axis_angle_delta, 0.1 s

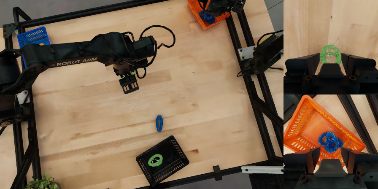R 249 -342 60, 0 0 -100, -57 -82 0, 45. L 71 40 30, 1 0 -100, 99 14 1, 45. Camera -130 9 714, 15 -2 -99, -20 -98 -1

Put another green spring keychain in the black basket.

right position: -0.1 0.0 2.3; rotation: -0.44 0.90 0.02 0.5
left position: 0.0 0.0 3.2; gripper: 0.0
